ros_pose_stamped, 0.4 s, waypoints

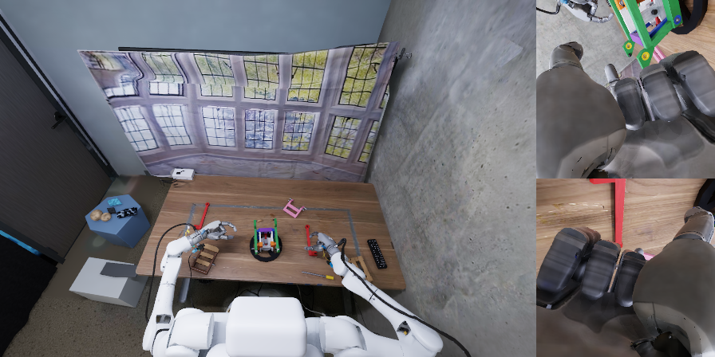R 462 -228 107, 9 51 -86, -89 43 16, 71, tips -63 -129 234, -59 -212 234, -23 -147 130, -4 -151 127, 16 -156 123. L 449 178 223, -30 -91 -27, 92 -21 -32, 36, tips -71 143 224, -69 188 224, -30 149 127, -9 149 125, 11 154 120. Camera -87 5 1293, 65 0 -76, 2 -100 1
right_pose: {position: {x: 0.4618, y: -0.2276, z: 0.1075}, orientation: {x: -0.494, y: 0.827, z: 0.204, w: 0.175}}
right_gripper: {position: 0.0706}
right_thumb: {thumb_x: -0.0629, thumb_y: -0.1290, thumb_z: 0.2337}
right_index: {index_x: -0.0586, index_y: -0.2116, index_z: 0.2338}
right_middle: {middle_x: -0.0227, middle_y: -0.1471, middle_z: 0.1301}
right_ring: {ring_x: -0.0043, ring_y: -0.1512, ring_z: 0.1274}
right_little: {little_x: 0.0157, little_y: -0.1559, little_z: 0.1234}
left_pose: {position: {x: 0.4493, y: 0.1778, z: 0.2231}, orientation: {x: 0.557, y: 0.571, z: -0.541, w: 0.267}}
left_gripper: {position: 0.0365}
left_thumb: {thumb_x: -0.0706, thumb_y: 0.1429, thumb_z: 0.2238}
left_index: {index_x: -0.0692, index_y: 0.1884, index_z: 0.2238}
left_middle: {middle_x: -0.0301, middle_y: 0.1489, middle_z: 0.1272}
left_ring: {ring_x: -0.0092, ring_y: 0.1492, ring_z: 0.1249}
left_little: {little_x: 0.0105, little_y: 0.1543, little_z: 0.1202}

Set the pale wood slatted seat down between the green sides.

right_pose: {position: {x: 0.4244, y: -0.2856, z: 0.1002}, orientation: {x: -0.409, y: 0.877, z: 0.165, w: 0.192}}
right_gripper: {position: 0.0733}
right_thumb: {thumb_x: -0.0625, thumb_y: -0.1298, thumb_z: 0.2338}
right_index: {index_x: -0.0586, index_y: -0.2115, index_z: 0.2338}
right_ring: {ring_x: -0.0042, ring_y: -0.1512, ring_z: 0.1275}
left_pose: {position: {x: 0.4483, y: 0.1777, z: 0.2216}, orientation: {x: 0.556, y: 0.571, z: -0.542, w: 0.265}}
left_gripper: {position: 0.0398}
left_thumb: {thumb_x: -0.0705, thumb_y: 0.1431, thumb_z: 0.2238}
left_index: {index_x: -0.0691, index_y: 0.1881, index_z: 0.2238}
